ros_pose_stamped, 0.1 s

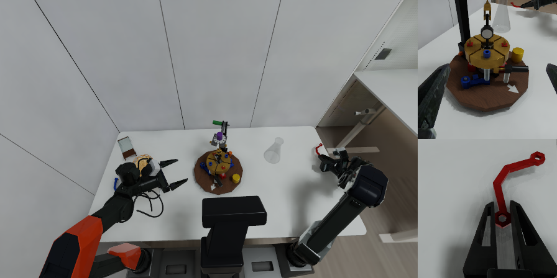R 405 -557 37, 91 15 -38, 15 -99 -1, 14. L 260 137 215, 45 -88 -16, -89 -45 1, 91. Camera -75 21 831, 62 0 -79, -3 -100 -2
right_pose: {position: {x: 0.4052, y: -0.5568, z: 0.0366}, orientation: {x: -0.830, y: -0.061, z: -0.552, w: 0.048}}
right_gripper: {position: 0.0143}
left_pose: {position: {x: 0.2597, y: 0.1372, z: 0.2147}, orientation: {x: 0.650, y: -0.396, z: 0.551, w: 0.342}}
left_gripper: {position: 0.0910}

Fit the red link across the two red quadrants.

right_pose: {position: {x: 0.4041, y: -0.5562, z: 0.0379}, orientation: {x: -0.830, y: -0.062, z: -0.553, w: 0.046}}
right_gripper: {position: 0.0000}
left_pose: {position: {x: 0.2597, y: 0.1372, z: 0.2150}, orientation: {x: 0.650, y: -0.396, z: 0.552, w: 0.341}}
left_gripper: {position: 0.0916}
